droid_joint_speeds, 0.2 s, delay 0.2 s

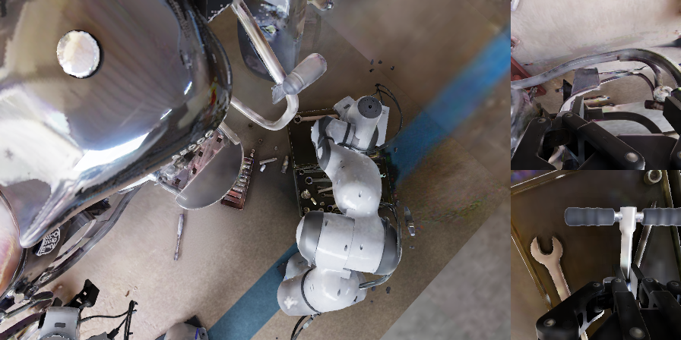R joints -19 17 -26 -132 6 145 -99, 363 -636 55, -7 -3 -100, -75 66 3, 15. L joints 4 -62 8 -160 3 126 6, 348 323 367, 47 1 -88, -2 100 0, 89. Camera 314 -201 1399, 8 -6 -100, -50 -87 1

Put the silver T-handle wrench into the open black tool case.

[-0.02, 0.08, 0.03, 0.00, 0.03, 0.09, 0.02, 1.00, 0.00, 0.00, 0.00, 0.00, 0.00, 0.00, 0.00, 0.00]
